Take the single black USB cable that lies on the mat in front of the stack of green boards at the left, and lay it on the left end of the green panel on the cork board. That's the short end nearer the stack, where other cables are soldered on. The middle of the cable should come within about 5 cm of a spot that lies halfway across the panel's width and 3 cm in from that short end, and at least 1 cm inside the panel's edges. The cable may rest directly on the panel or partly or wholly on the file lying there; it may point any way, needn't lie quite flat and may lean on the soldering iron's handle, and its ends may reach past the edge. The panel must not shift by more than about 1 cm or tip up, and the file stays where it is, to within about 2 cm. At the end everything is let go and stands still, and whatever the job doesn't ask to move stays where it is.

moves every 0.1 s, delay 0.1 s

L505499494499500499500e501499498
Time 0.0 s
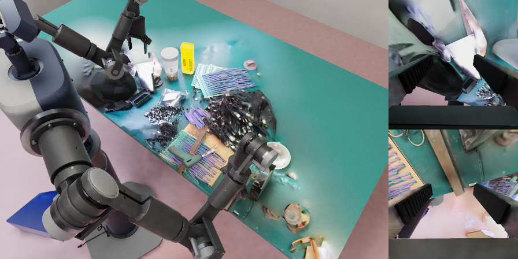C555 R537764359495600497550499414075e504729312 L433748545491600498595508470074e409724504

L516497476496500498500e505498493
L527495458493501497500e508496488
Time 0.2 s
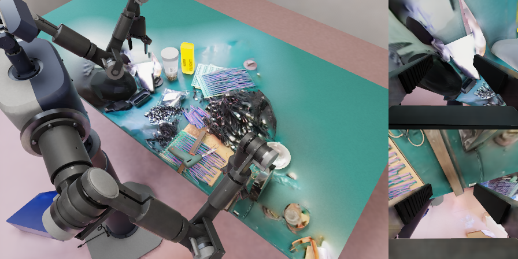C555 R537764359495600497550499414075e504729312 L436748541493600496596506472074e410723503

L532491445492503497500e511494484
L528488443492503499500e512493483
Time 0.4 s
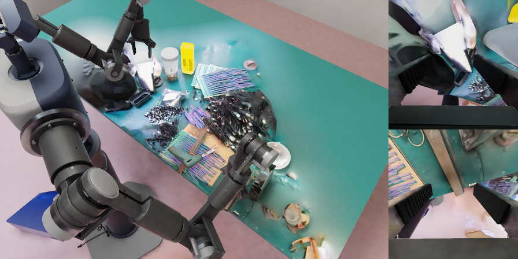C555 R537764359495600497550499414075e504729312 L443746529495599489596502471074e412722500

L520489450493503500500e510494485
L511492468496503500500e506496490
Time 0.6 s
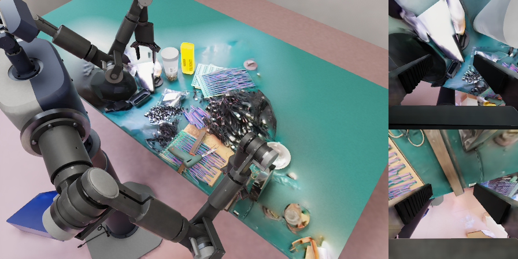C555 R537764359495600497550499414075e504729312 L447744520495599485596500471074e413721497

L503497488e502499496
L499499498
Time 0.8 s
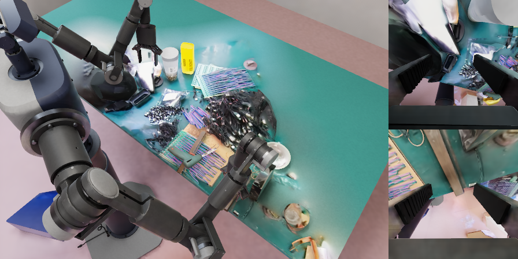C555 R537764359495600497550499414075e504729312 L449743515495598483595500469074e415720495

L498500500
L498500500
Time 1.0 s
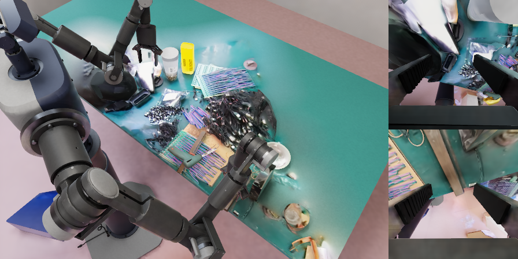C555 R537764359495600497550499414075e504729312 L449743514495598483595500469074e415720495

L498500500
L498500500
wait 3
L504501500e501499500
L519503499501498499500e503496502
L537505496501496499500e505492504
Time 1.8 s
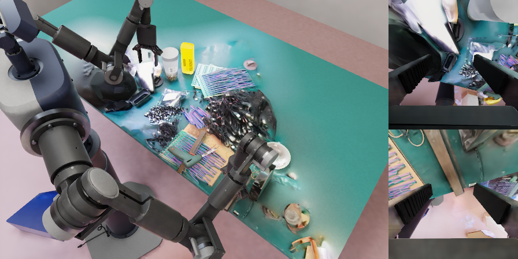C555 R537764359495600497550499414075e504729312 L451743514495598483595500469074e415720495

L550508492501495499500e508488505
L559512488500493499500e510485505
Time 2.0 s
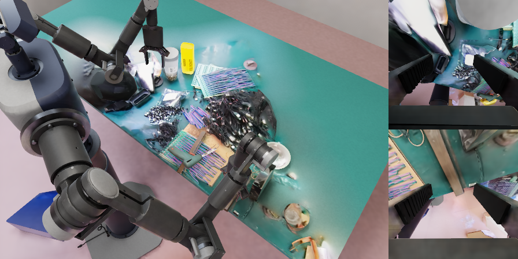C555 R537764359495600497550499414075e504729312 L464745512497599483597498474074e417717496

L562517481499491499500e511483506
L560520476498489500500e511482506
